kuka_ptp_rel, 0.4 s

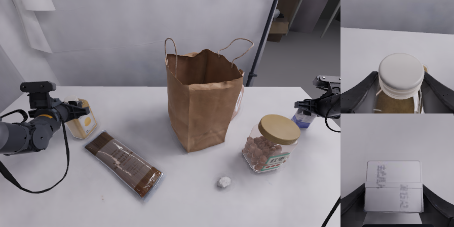R joints -10 117 -73 28 18 -36, 468 -480 72, 60 -11 -79, -20 -98 -2, 50. L joints -1 98 -36 -5 -34 2, 427 342 136, 92 6 -38, 7 -100 1, 41. Camera 10 0 479, 74 3 -67, 3 -100 -2

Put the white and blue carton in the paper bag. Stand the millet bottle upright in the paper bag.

R: PTP_REL {A1 -0.02, A2 -3.17, A3 -2.91, A4 -6.73, A5 5.59, A6 6.92}
R: GRIP(8.1)
L: PTP_REL {A1 0.15, A2 -5.68, A3 -3.12, A4 -1.19, A5 9.06, A6 1.42}
L: GRIP(0.0)
